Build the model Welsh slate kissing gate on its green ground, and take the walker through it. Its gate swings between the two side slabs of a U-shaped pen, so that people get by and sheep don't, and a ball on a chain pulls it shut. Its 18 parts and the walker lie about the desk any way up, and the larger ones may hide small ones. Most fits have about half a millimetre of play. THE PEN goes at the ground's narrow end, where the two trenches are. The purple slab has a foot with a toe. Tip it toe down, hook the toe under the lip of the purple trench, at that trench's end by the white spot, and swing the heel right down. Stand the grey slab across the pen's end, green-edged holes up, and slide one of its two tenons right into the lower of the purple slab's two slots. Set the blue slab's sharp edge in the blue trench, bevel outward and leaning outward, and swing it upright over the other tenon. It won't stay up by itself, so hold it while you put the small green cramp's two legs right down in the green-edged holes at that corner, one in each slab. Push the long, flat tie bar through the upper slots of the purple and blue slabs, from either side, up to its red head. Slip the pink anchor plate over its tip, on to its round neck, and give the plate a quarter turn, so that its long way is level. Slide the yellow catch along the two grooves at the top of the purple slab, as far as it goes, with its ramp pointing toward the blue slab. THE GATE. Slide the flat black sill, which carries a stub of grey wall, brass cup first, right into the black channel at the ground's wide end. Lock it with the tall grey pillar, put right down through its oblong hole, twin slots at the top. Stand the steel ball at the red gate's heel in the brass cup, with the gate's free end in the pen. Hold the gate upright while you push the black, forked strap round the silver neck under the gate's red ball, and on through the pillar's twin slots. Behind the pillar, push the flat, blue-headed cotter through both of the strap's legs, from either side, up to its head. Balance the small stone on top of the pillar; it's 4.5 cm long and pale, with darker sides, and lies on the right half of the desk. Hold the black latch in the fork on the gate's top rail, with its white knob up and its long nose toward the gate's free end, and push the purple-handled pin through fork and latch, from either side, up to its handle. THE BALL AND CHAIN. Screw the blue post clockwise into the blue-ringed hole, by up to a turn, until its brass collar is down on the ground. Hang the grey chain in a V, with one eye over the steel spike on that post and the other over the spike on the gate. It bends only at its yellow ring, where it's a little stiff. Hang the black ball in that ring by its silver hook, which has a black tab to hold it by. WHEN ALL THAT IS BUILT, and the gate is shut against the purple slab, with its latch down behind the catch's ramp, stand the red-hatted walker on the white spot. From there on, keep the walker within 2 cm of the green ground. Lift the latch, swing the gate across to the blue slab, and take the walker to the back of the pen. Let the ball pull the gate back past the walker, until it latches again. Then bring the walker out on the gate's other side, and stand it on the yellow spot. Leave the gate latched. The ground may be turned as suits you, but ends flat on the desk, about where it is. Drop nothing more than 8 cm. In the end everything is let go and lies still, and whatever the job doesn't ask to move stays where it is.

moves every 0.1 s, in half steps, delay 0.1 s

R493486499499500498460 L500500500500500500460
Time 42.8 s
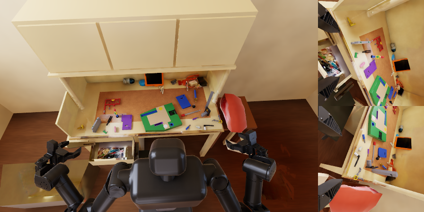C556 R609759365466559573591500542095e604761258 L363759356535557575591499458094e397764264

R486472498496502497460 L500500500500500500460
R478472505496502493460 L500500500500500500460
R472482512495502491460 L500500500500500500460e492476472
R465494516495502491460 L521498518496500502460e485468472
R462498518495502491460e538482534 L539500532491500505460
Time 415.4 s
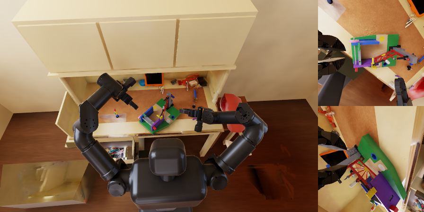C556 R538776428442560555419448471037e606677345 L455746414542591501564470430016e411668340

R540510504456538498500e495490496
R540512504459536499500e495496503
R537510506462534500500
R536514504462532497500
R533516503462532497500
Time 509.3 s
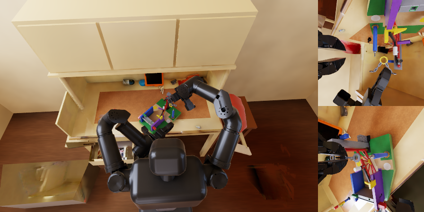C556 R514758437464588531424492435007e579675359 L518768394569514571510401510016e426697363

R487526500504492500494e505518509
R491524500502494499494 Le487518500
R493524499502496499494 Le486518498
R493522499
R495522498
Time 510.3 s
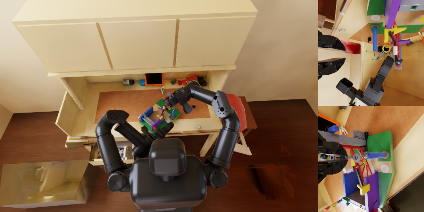C556 R511769437463588532428495431007e579680362 L518768394569514571510401510016e424700362

R502506499 Le491512500
hold
hold
hold
R500504500498496496494
R500508500495494491494
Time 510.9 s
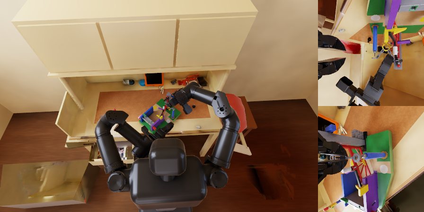C556 R511770437464588531428495431007e578681363 L518768394569514571510401510016e423701362

R498510501495494487494
R497510504495494487494
R499506503496496493494
hold
hold
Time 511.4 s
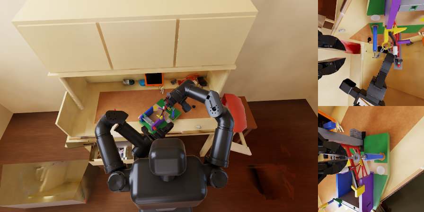C556 R511772437469591526431498427007e571681364 L518768394569514571510401510016e423701362

hold
hold
R500502500502498499494
R497504499
R497504499
hold
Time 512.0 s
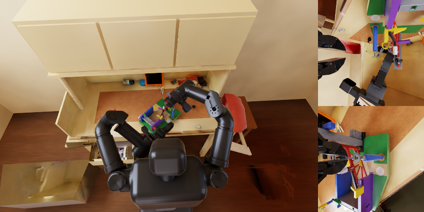C556 R511772437470592527432499427007e571681364 L518768394569514571510401510016e423701362

R500504500
R500506500
R500510500
R500510500
R500506500e509512504
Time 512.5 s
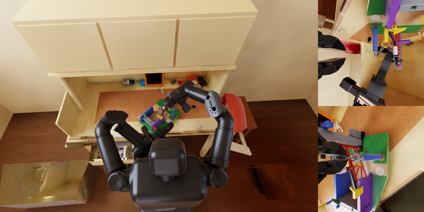C556 R511774437470591527432499427007e572682364 L518768394569514571510401510016e423701362

Re508510503
hold
hold
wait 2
R498506501502498499494
R500512500
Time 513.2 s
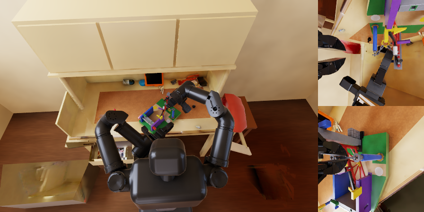C556 R511774437470591527432499427007e572683365 L518768394569514571510401510016e423701362

R501510497
R502504499
hold
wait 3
R502502499500500500514
R502502499500500500511
